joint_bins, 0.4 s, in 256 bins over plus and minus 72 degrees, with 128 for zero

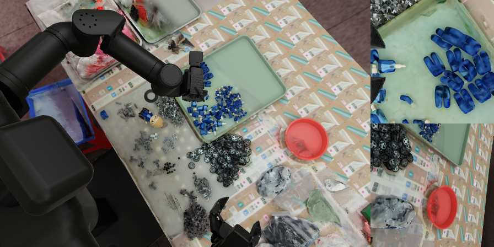R joints 25 -13 -30 -154 -3 72 41, 372 -331 223, 77 21 -60, 27 -96 0, 108. L joints 104 156 78 -87 165 -28 72, 491 94 77, 9 11 -99, 78 -63 0, 38. Camera 245 -191 1117, 15 20 -97, 81 -59 0

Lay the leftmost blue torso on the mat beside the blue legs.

128 128 128 128 128 128 128 255 132 129 132 131 124 129 130 88
